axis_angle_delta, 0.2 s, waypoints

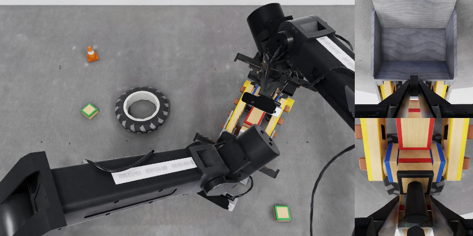R 433 -213 157, 39 -22 -90, 49 87 0, 31. L 298 -138 103, 61 -33 -72, 49 87 1, 9. Camera -3 2 716, 51 0 -86, 1 -100 1

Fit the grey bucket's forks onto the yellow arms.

right position: 0.0 -0.1 -0.1; rotation: -0.33 -0.94 0.03 1.2; gripper: 0.0
left position: 0.2 -0.2 -0.4; rotation: -0.54 -0.84 -0.01 1.6; gripper: 0.0
